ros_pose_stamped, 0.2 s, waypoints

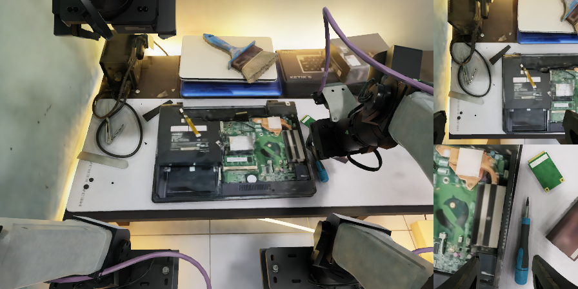R 220 -203 92, 40 13 -91, 20 -98 -5, 41. L 267 125 310, 46 0 -89, 1 -100 0, 90. Camera -82 16 563, 54 -2 -84, -2 -100 1
right_pose: {position: {x: 0.2195, y: -0.2027, z: 0.0921}, orientation: {x: -0.972, y: -0.094, z: -0.211, w: 0.048}}
right_gripper: {position: 0.0412}
left_pose: {position: {x: 0.2671, y: 0.1253, z: 0.3100}, orientation: {x: -0.971, y: -0.004, z: -0.239, w: 0.001}}
left_gripper: {position: 0.0896}

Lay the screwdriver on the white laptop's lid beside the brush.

right_pose: {position: {x: 0.1980, y: -0.2224, z: 0.0842}, orientation: {x: -0.976, y: -0.073, z: -0.206, w: 0.018}}
right_gripper: {position: 0.0410}
left_pose: {position: {x: 0.2671, y: 0.1254, z: 0.3101}, orientation: {x: -0.971, y: -0.004, z: -0.239, w: 0.001}}
